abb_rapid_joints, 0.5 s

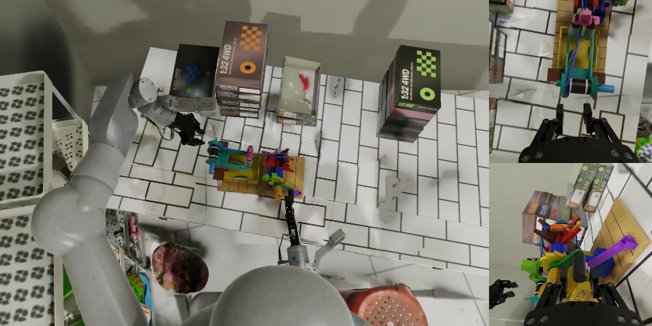R joints -9 29 -49 -105 92 -45 -1, 416 -91 83, 99 13 -6, -2 -26 -97, 28. L joints -103 26 125 -45 -62 4 -76, 566 173 211, 1 -51 -86, -100 -1 0, 25. Camera 68 54 1236, 38 -1 -93, 2 -100 2
T_ROB_R: MoveAbsJ [-9.3,28.6,-49.4,-104.5,92.3,-45.1,-0.8], vmax, fine, tool0;
T_ROB_R: g_MoveTo 28.0;
T_ROB_L: MoveAbsJ [-103.0,25.6,125.1,-44.9,-61.8,4.3,-75.6], vmax, fine, tool0;
T_ROB_L: g_MoveTo 25.1;

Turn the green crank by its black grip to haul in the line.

T_ROB_R: MoveAbsJ [-12.3,30.0,-49.9,-106.7,91.3,-47.0,-0.1], vmax, fine, tool0;
T_ROB_R: g_MoveTo 28.8;
T_ROB_L: g_MoveTo 25.7;
